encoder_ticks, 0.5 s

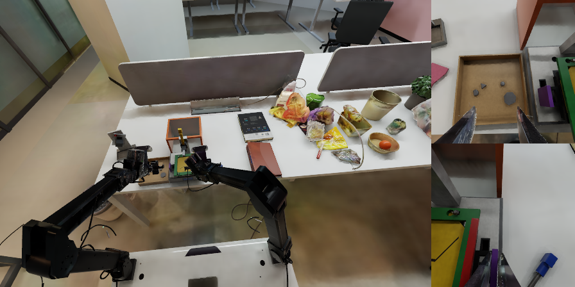R joints 45 111 75 -12 32 31, 414 -23 89, 76 1 -65, 2 -100 0, 6. L joints -16 82 57 -22 -10 -11, 389 226 136, 67 -2 -75, -2 -100 1, 45. Camera -89 -68 831, 64 -3 -77, -9 -100 -3
2560,3311,2897,1906,2417,2398,6,1869,2980,2700,1793,1935,1928,45

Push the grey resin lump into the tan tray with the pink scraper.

2560,3314,2892,1920,2408,2396,0,1827,3000,2753,1728,1889,1871,46
